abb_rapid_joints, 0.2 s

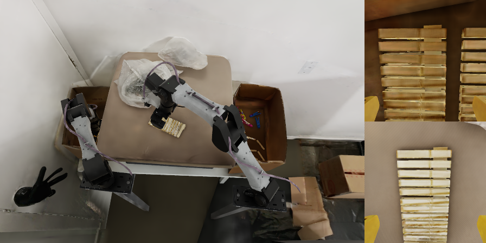R joints 54 142 133 -71 -2 -16, 299 118 463, 6 18 -98, 94 -34 0, 93. L joints 34 180 105 -5 -14 -55, 342 590 59, -1 30 -95, 100 -1 -2, 88. Camera -149 3 1281, 46 3 -89, 11 -99 2
T_ROB_R: MoveAbsJ [54.3,142.1,133.4,-71.1,-2.4,-15.7], vmax, fine, tool0;
T_ROB_R: g_MoveTo 93.3;
T_ROB_L: MoveAbsJ [33.5,180.4,104.8,-5.4,-14.4,-54.7], vmax, fine, tool0;
T_ROB_L: g_MoveTo 87.7;

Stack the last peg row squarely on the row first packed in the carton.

T_ROB_R: MoveAbsJ [53.6,142.7,136.3,-75.2,-2.6,-16.3], vmax, fine, tool0;
T_ROB_R: g_MoveTo 93.8;
T_ROB_L: MoveAbsJ [32.6,167.0,95.4,-9.3,-14.3,-55.6], vmax, fine, tool0;
T_ROB_L: g_MoveTo 89.0;
